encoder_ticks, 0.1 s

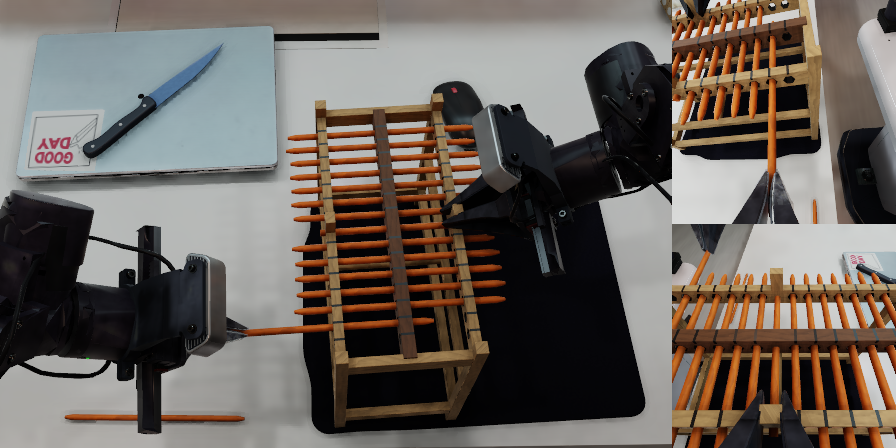R joints 2 108 95 -72 -59 -85, 360 -135 201, -2 86 -51, 100 1 -1, 12. L joints -21 74 57 -36 45 59, 257 77 191, 12 -80 -58, -98 -2 -18, 5. Camera 0 2 830, 49 -3 -87, -6 -100 1
2070,3272,3126,1227,1374,1077,12,1813,2895,2696,1633,2560,2721,5

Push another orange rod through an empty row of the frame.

2073,3270,3123,1229,1374,1083,0,1747,2917,2701,1701,2524,2646,0
